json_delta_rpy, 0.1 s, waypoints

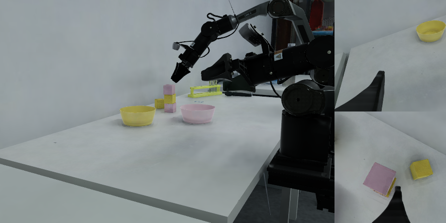R 508 -128 124, 50 32 -80, 53 -85 -1, 59. L 180 290 171, 96 -4 -28, -13 -94 -30, 100. Camera -63 967 245, 47 -86 -20, -88 -48 0

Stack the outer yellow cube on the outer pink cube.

{"right": {"position": {"x": 25.9, "y": 2.7, "z": -13.7}, "rotation": {"roll": 3.4, "pitch": -5.5, "yaw": 9.8}, "grip": 0.60}, "left": {"position": {"x": 0.0, "y": -0.1, "z": 0.1}}}
